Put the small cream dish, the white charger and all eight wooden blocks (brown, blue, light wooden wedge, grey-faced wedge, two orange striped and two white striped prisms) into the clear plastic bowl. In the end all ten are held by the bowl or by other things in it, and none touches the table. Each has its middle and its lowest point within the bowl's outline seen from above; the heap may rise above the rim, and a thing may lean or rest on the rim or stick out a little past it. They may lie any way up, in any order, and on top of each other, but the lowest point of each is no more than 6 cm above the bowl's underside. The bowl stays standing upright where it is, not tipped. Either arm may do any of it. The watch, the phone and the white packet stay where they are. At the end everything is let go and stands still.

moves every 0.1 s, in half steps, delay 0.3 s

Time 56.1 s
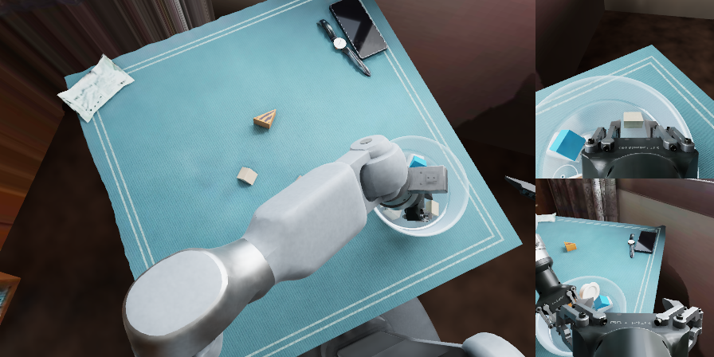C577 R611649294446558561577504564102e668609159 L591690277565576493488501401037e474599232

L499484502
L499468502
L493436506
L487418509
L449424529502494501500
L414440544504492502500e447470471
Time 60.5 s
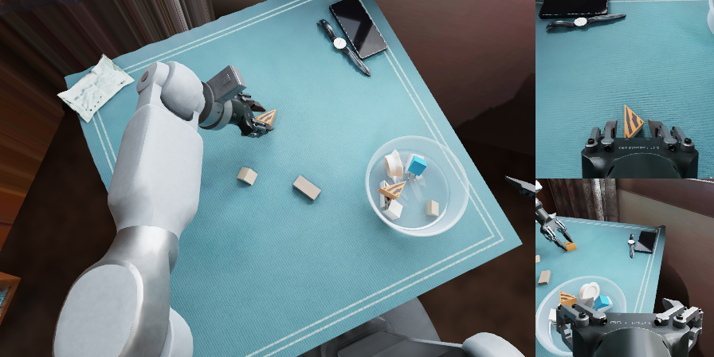C577 R611649294446558561577504564102e668609159 L501690329551583523540501408048e465594228

L501504498498500499490
L501504498500498500490
L501504498
L501504494
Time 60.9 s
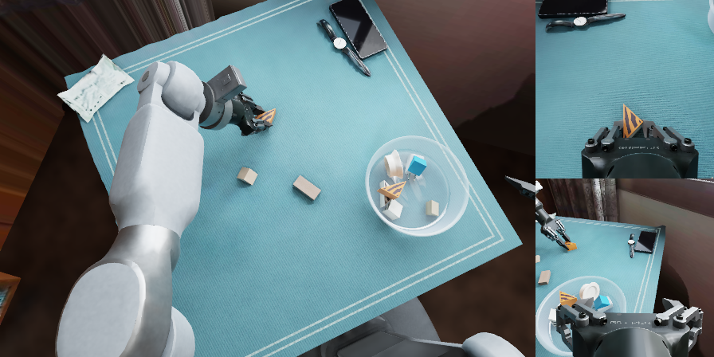C577 R611649294446558561577504564102e668609159 L501691329551583523539501408028e466594228

L501504494
L500504496
L499504497
L499504497
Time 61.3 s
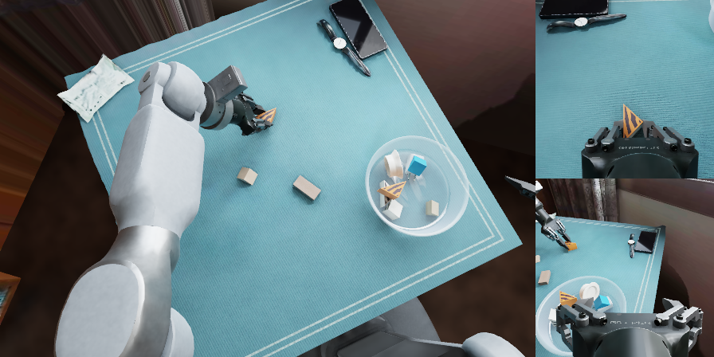C577 R611649294446558561577504564102e668609159 L502691329551583524540502408028e465594228

L500504496
L500504496
L500504496
L499504497
L499504497
L500490496
L500474496
L512436492
L528406491501498498490
L573402476503498493490
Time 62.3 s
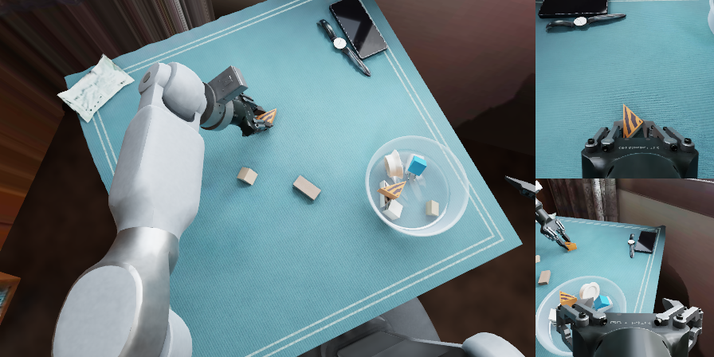C577 R611649294446558561577504564102e668609159 L502690329551583523540501408028e464593227

L607414459504496491490
L631444441504496491490
L640464435505496489490e482540448
L643484429505494489490e495554454
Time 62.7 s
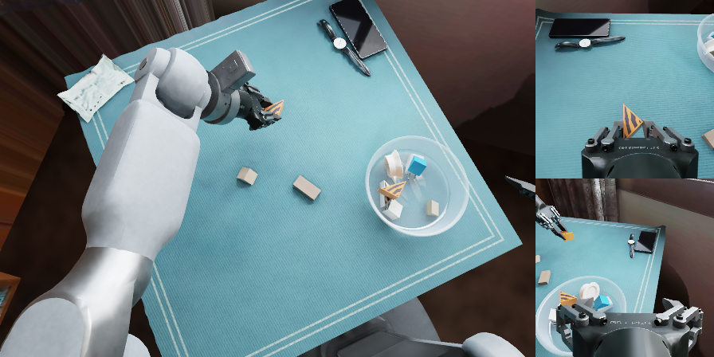C577 R611649294446558561577504564102e668609159 L508674326551582526545501410028e456589220

L641490433505492489490
L639492432504494491490
L638494434504494491490
L641494433505494489490
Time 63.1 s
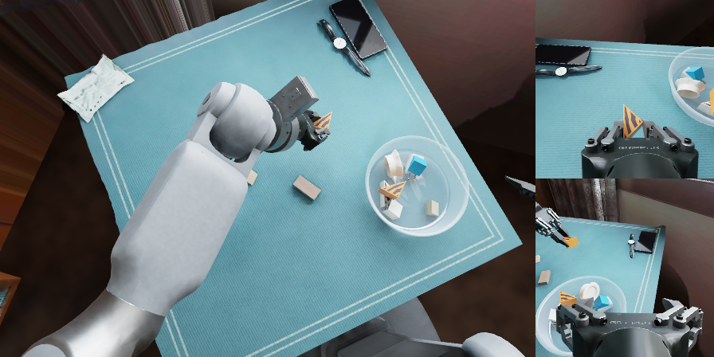C577 R611649294446558561577504564102e668609159 L534668315554578533551502414028e452596211

L638498429505494489490
L634508430504494491490
L636514429504492491490e541544510
L630532432503494493490e553554509
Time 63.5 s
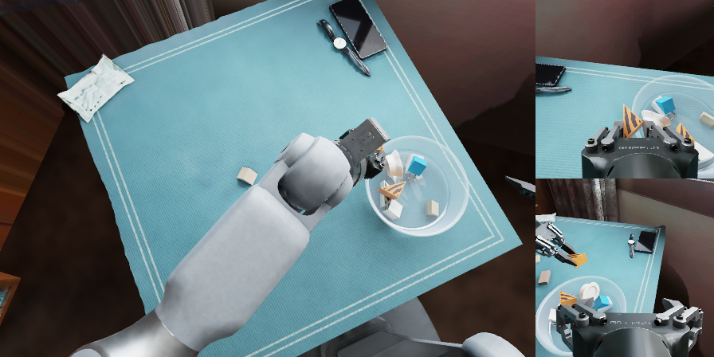C577 R611649294446558561577504564102e668609159 L560667305556573540557502418028e456604208

L623546434503496493490
L588562453
L558572465
L518566491e514500517
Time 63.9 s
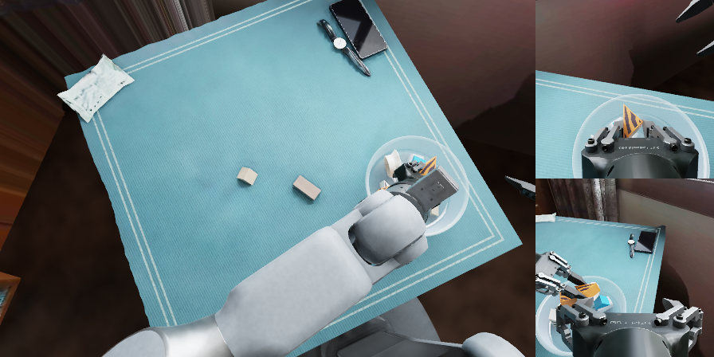C577 R611649294446558561577504564102e668609159 L585672293557568547562502422028e464613210

L505556494e503486521
L495534502
L498520499
L501508498500498500514
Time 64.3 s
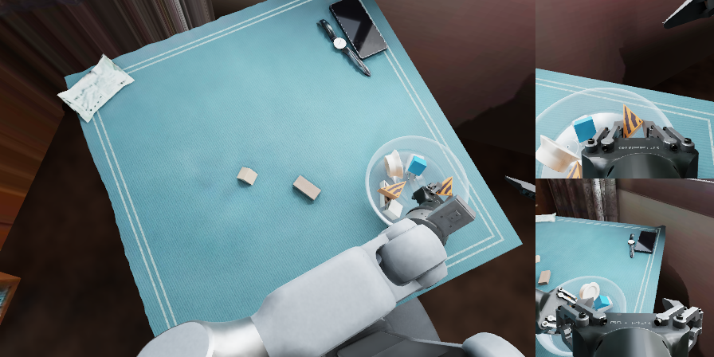C577 R611649294446558561577504564102e668609159 L596684287558566547563500422028e472619210

L501506498500498500509e496480522
L502504496500500500506e494478523
hold
hold
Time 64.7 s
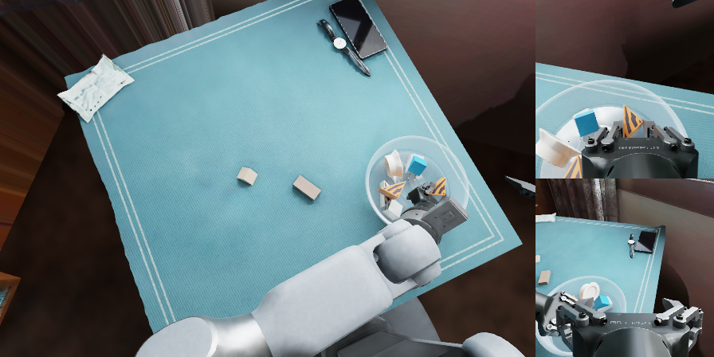C577 R611649294446558561577504564102e668609159 L596687287557567548564501423033e472618212

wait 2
L500486500
L500470500
Re527476504 L498428499
Re535468505 L492398498e472454522
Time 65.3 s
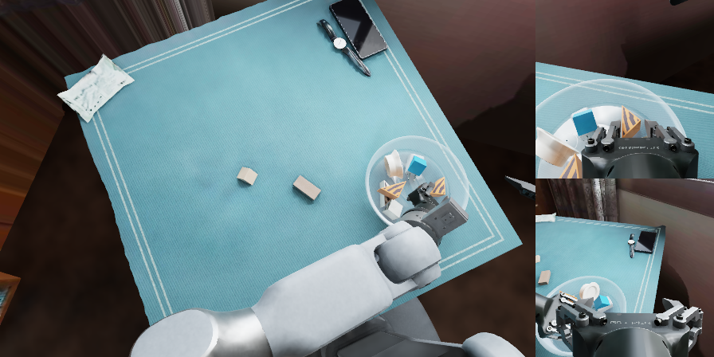C577 R611649294446558561577504564102e668608159 L596687287557567548563501423037e471615214

R500504496 L474372495500498500500e456438519
L455368488
Re522480506 L426384479498498504500
Re528474506 L405402476498496504500
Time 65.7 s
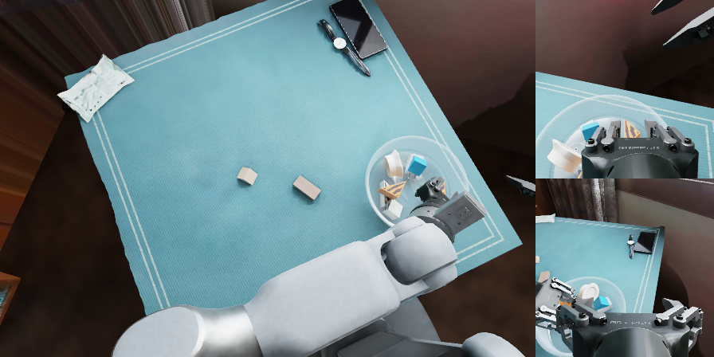C577 R612649294446558561577504564102e672605160 L594673287556568548564501423037e466610216

R486506496 L383434472497496505500e409406445
R471506496 L373456470496496505500e411404426
R434510491498498499488 L366478467496494505507
R404514489497496497488e517520539 L366492465496494505507
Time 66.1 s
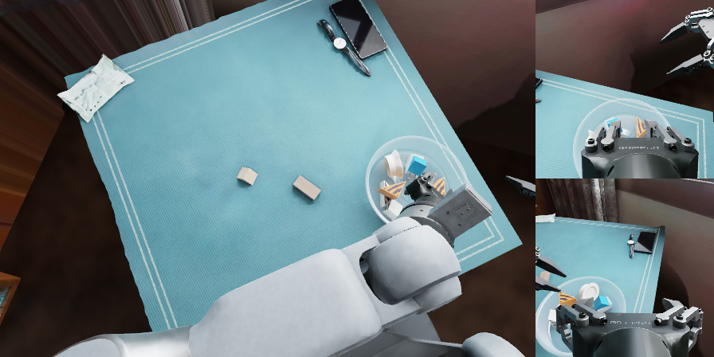C577 R612649294446558562577504564102e675602161 L580654284553570548566501425037e455599213

R372516485495492496478e524540568 L366498465495494506510
R360520479492490494485 L365498468495494506506
R354520481490490493476 L365498468496494505508e471432385
R355528475490486489483e584498790 L364500470494494504505e483438389
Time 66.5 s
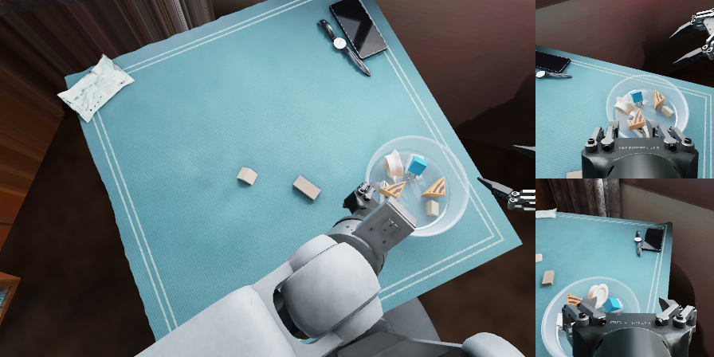C577 R601652293448560561577503563093e676605165 L552649278549573547569501428042e439582194

R357538476490484484473e518520805 L361500471493494506507
R358544478489484482481e447538791 L358500474495492506505
R359548486489484477488e394546764 L358500474495490506507
R355550490489484477500e354544735 L357502471495490506505
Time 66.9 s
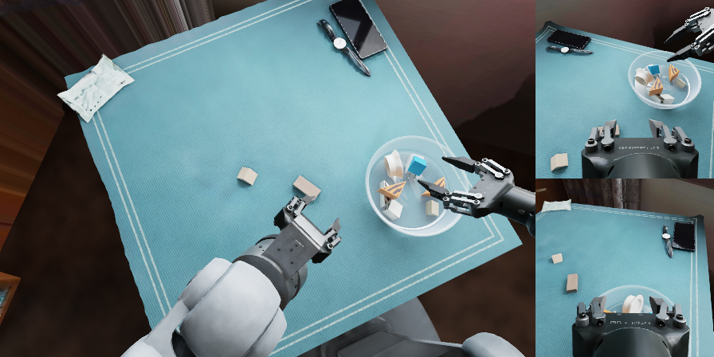C577 R572658290448567553575505566063e689610206 L522648271545577546571500430052e432568168

R350556495486480474500e327528713 L356502473496492505500
R355560499487480472500e317506682 L356504473494492504500
R393554512489484475500 L355508475496492505500
R426558512489486477500 L355510475497492503500
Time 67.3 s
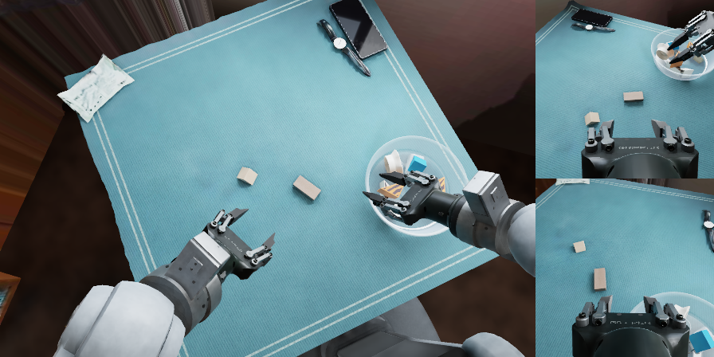C577 R546668285453579540569505572048e673617250 L494648265539580545574501433059e434562149

R459546516494492484500e429460568 L374520477497494503500
R479530517499496493500e462466544 L394526482
R495518506 L438528487
R498506504 L464530488
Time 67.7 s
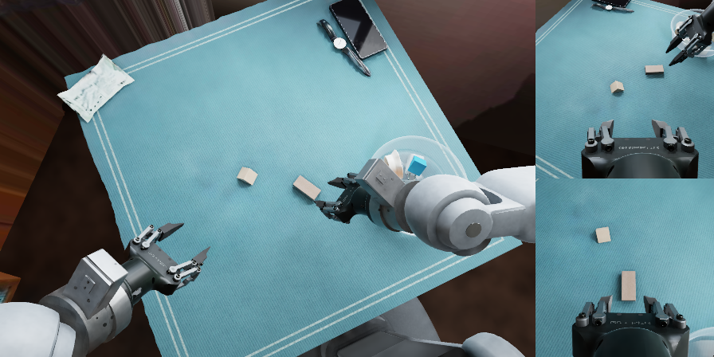C577 R527679284463589527561502579048e645616275 L467650259536582544576501435059e436561140

Re493478519 L490520493
Re493478519 L497510497
R500498504
hold
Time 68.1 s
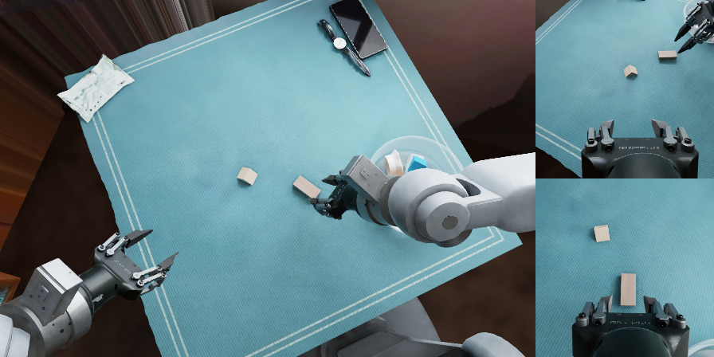C577 R525682285465590526560501580048e641612280 L455655257535583544577501436059e437560139

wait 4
R497512505
R495524511
R490536513e481484518
R487544509e474478523
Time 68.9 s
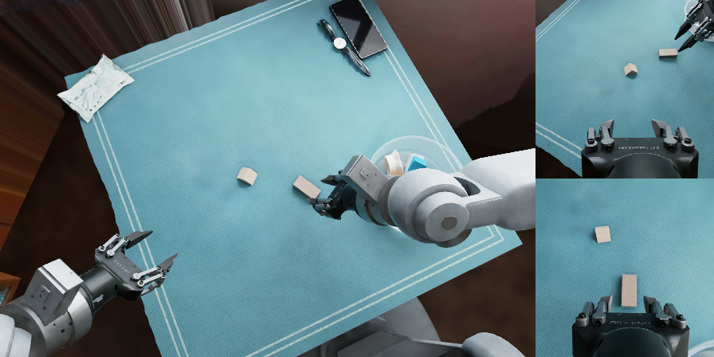C577 R525682286465590526560501580048e640609282 L455656257535583544577501437059e437561140

R489536515
R490530513
R491518505e478480519
R496510500e480470524
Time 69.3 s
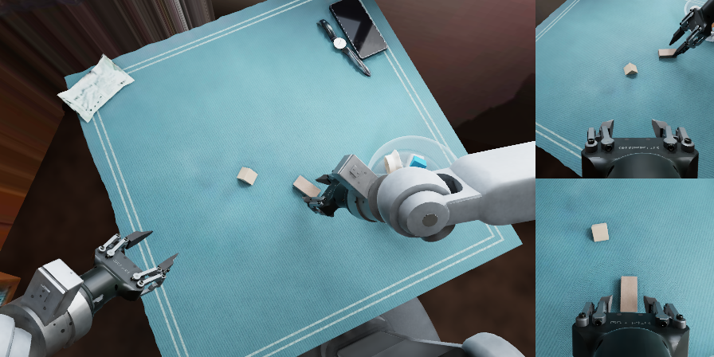C577 R523689288465590526560501580048e638607285 L455656257535583543577501437059e437561140

R497502505503500499469
R497502503503500499469
R499502497500500500478e489484510
R498502499500500500491e492484512
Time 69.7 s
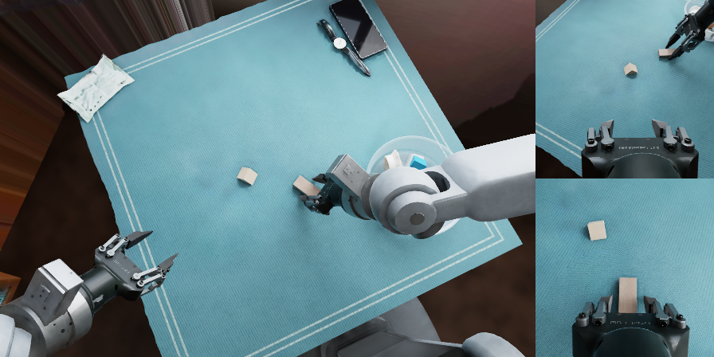C577 R522692289465590526561501580048e635604287 L455656257535583543577501437059e437561140

R500502500501498498491
R499502497500500500491
hold
hold
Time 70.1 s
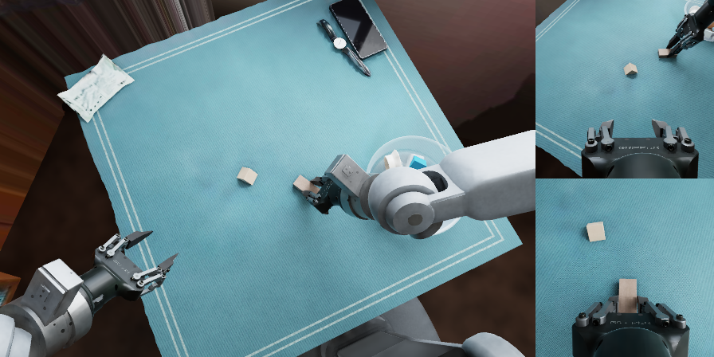C577 R521693289465590527561500579027e634601289 L455656257535583543577501437059e437561140

R501488498
R501474498
R504438500500496500490
R507410499498496499490e509438528
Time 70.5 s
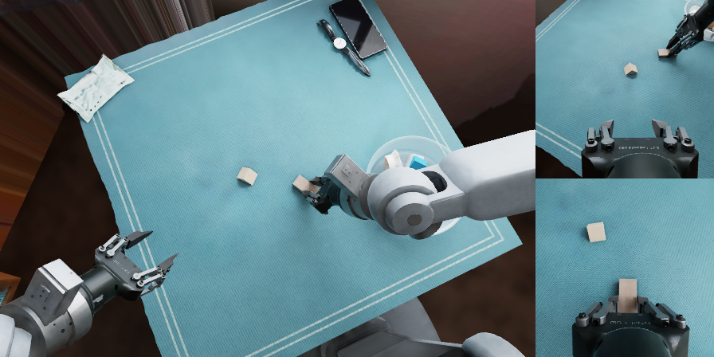C577 R521692289465590527561500579027e634601289 L455656257535583543577501437059e437561140

R531390499499492497490e530416531
R554384498500488496490
R588410495498488495490
R604430491498486495490
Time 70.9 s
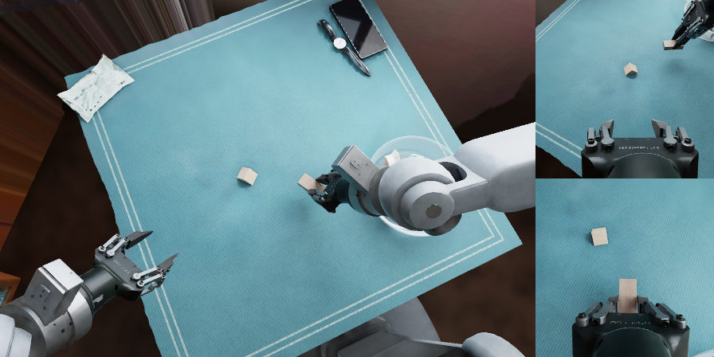C577 R524680288466591524560501580027e637594291 L455656257535583543577501437059e437561140

R622462484494486493490e613424471
R625480483496488494490e612416462
R633498489497488492490
R633504484495488491490
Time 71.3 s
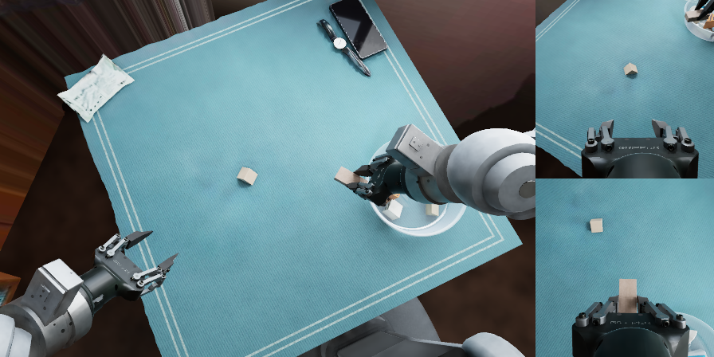C577 R543665287469593519552500585027e653579291 L455656257535583543577501437059e437561140

R620516489499492493490
R604528489500496496490
R564556485
R528574493e485500513
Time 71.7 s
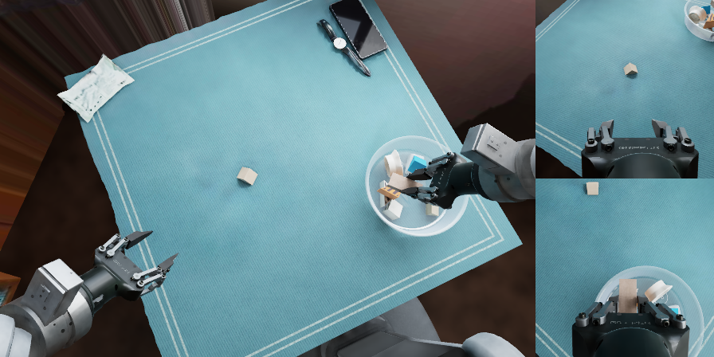C577 R568665284472595514545500589027e673562282 L455656257535583543577501437059e437561140

R509582495e462504535
R508578497
R503562499
R503550497
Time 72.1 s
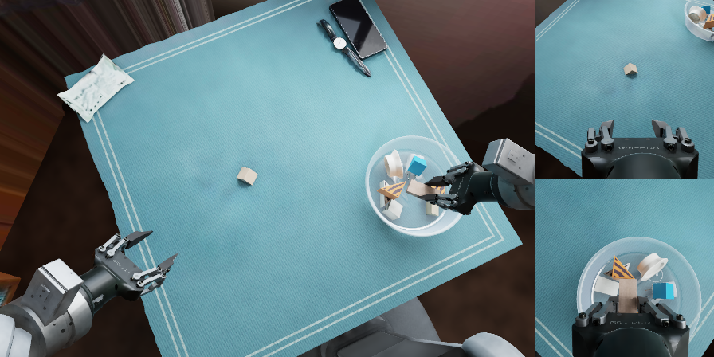C577 R578676283472595513544500590027e678559278 L455656257535583543577501437059e437561140

R501530498
R501518498e476488518
R500508500500498500514e476480520
R501504503501498498509
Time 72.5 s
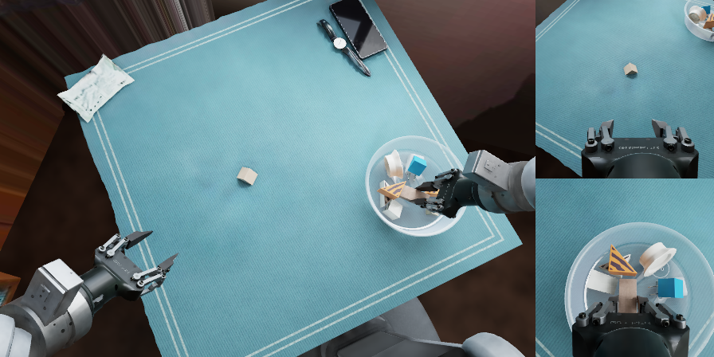C577 R579687283473595513544500590027e672561283 L455656257535583543577501437059e437561140

R501502503500500500506
hold
hold
hold
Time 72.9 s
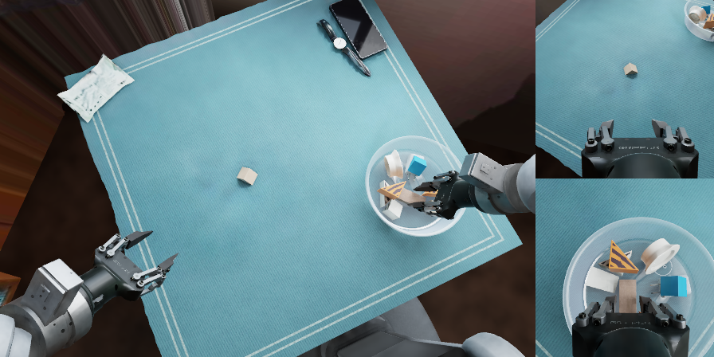C577 R579689282473596513544500590035e669560285 L455656257535583543577501437059e437561140

hold
R500486500
R500472500
R492442498
R485420500e514456489
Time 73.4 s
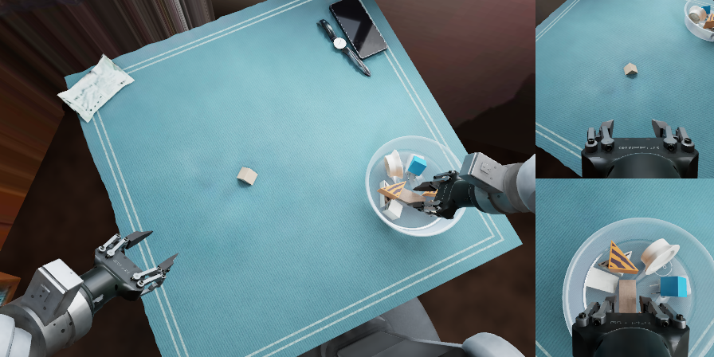C577 R579689283473595513544501590035e669560285 L455656257535583543577501437059e437561140

R440416505506498507500e482456511
R409426506507498510500
R381448505509498515500
R370464510511498518500
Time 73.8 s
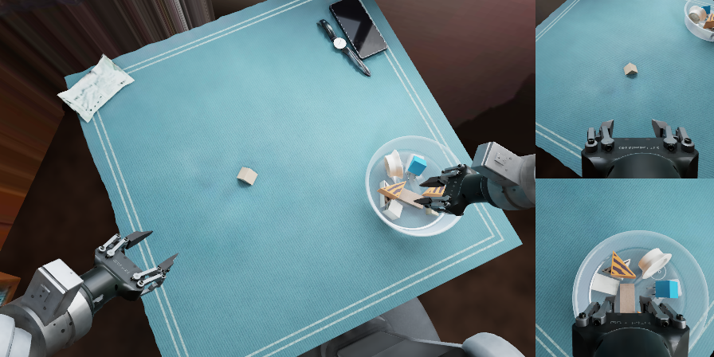C577 R578679283473596512544501590035e672555283 L455656257535583543577501437059e437561140

R368486505508498517506
R366494509508498517506
R368500509509498518509
R369504508509500518506e416562525
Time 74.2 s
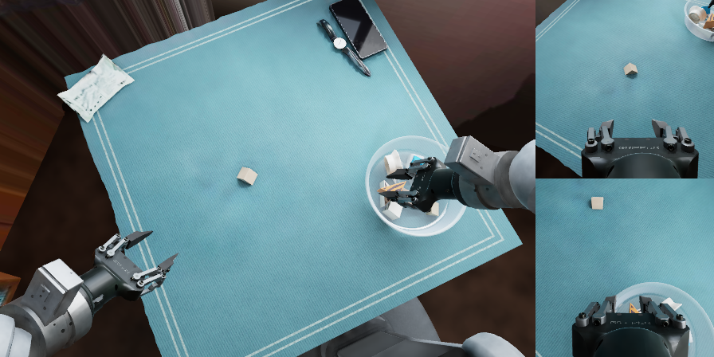C577 R557668285464592518545500590035e660552290 L455656257535583543577501437059e437561140

R370512510509500518508e418576520
R368520509507500519505
R375534513508500517500
R379544515509502515500
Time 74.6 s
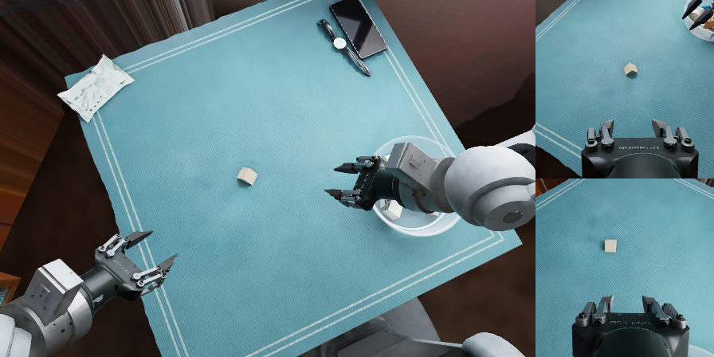C577 R530667287453585524544499590044e641559298 L455656257535583543577501437059e437561140

R409556511505502509500e434576490
R435558512502500505500e456570486
R467550509
R482532505
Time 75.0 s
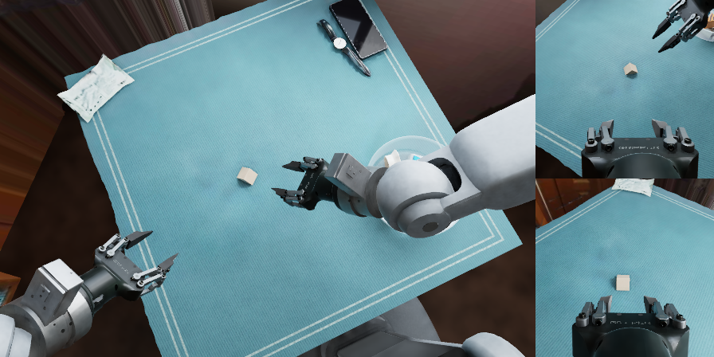C577 R502674290442576529544499590049e622574299 L455656257535583543577501437059e437561140

R491514500
R496506498
R497502497
R498502495
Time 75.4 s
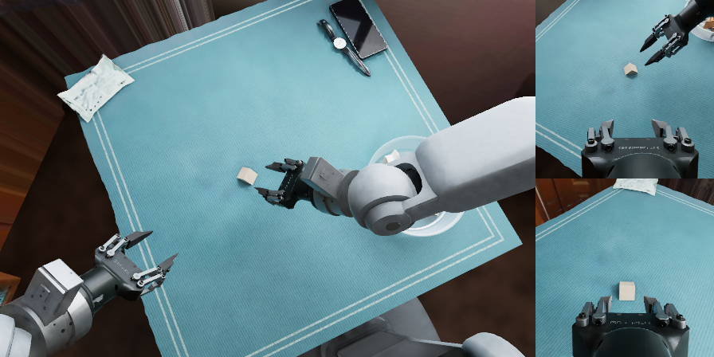C577 R496682293441575530545500589049e616582298 L455656257535583543577501437059e437561140

R498502495
R500502496
R500502496
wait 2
R490510502
R483520508
R474534514
R470542517
R475536515e483536485
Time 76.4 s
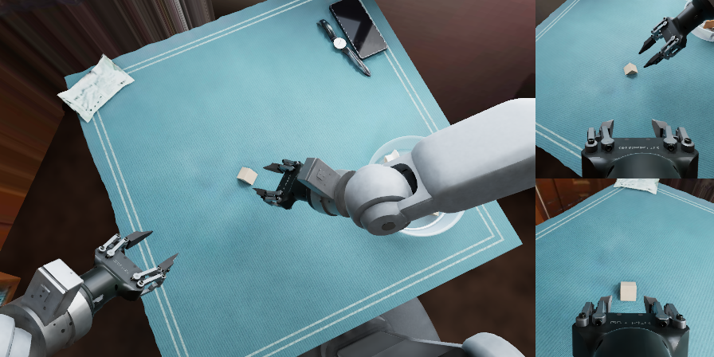C577 R494683293441575529544500590049e614583297 L455656257535583543577501437059e437561140

R480528515e491534487
R487518509
R491510505
R495504502498500499470
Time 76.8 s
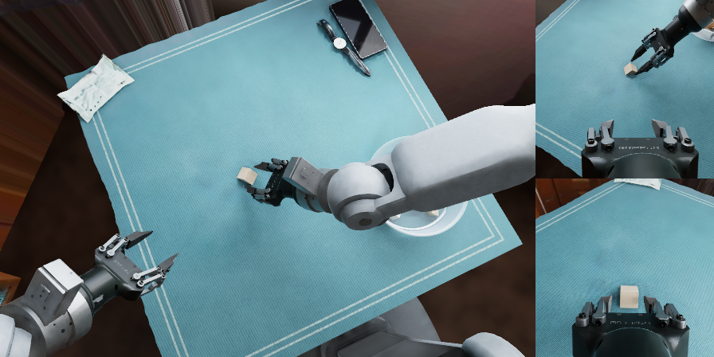C577 R489690295441575529544500590049e610588295 L455656257535583543577501437059e437561140

R496502500498500499470
R497498503500500500478e506512496
R499498502500500500491e508510497
R502500501500502500491
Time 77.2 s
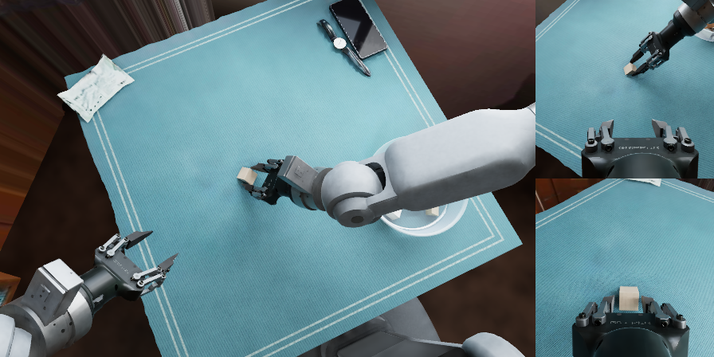C577 R488693296441575529544500590035e609591294 L455656257535583543577501437059e437561140

R501500503500500500491
hold
hold
hold
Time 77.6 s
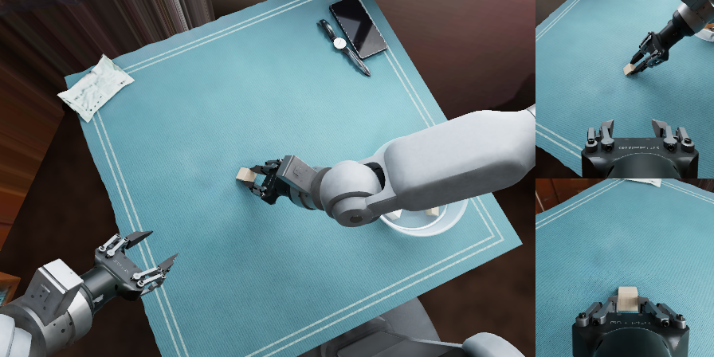C577 R487692296441575529544500590028e609592294 L455656257535583543577501437059e437561140

hold
R501484503
R501470503
R510430498499498502490
R519402493499494502490e552468515
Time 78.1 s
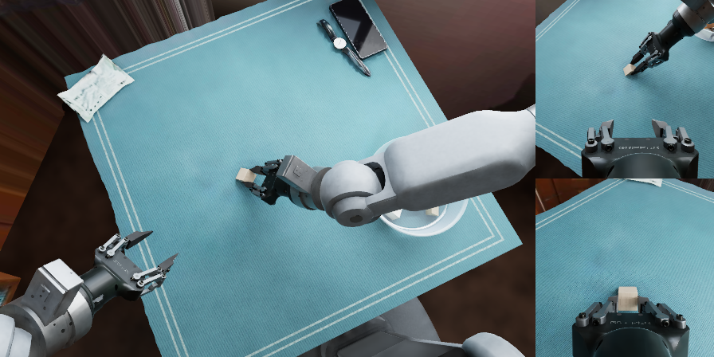C577 R487692296441575529544500590028e610591294 L455656257535583543577501437059e437561140

R550390492502486501490e589454517
R578394483499480502490
R609420480499476502490
R623442477501472503490
